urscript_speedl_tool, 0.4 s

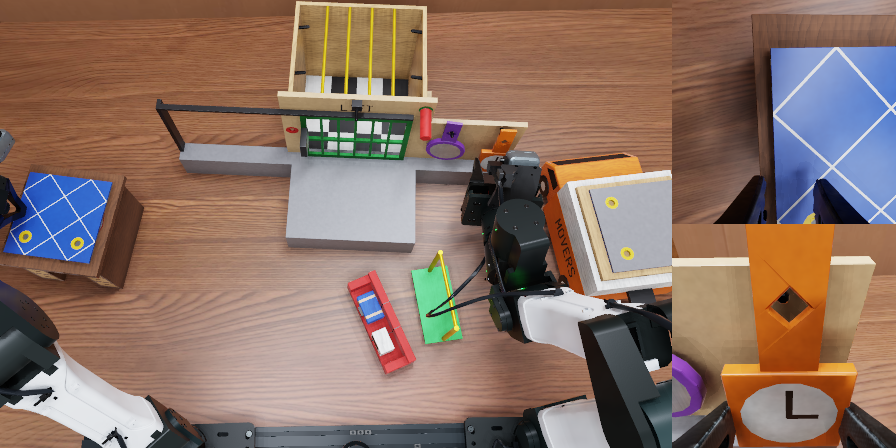R 236 783 363, 7 30 95, 100 0 -7, 51. L -458 744 284, 16 97 19, 98 -13 -16, 22. Camera 893, 0 94 33, 100 0 0

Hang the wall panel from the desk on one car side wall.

speedl(in_tool([-0.001, 0.001, 0.007, 0.00, 0.00, 0.00]), a=5) # right
rq_move(147) # right
speedl(in_tool([0.000, -0.001, 0.000, 0.00, 0.00, 0.00]), a=5) # left
rq_move(199) # left
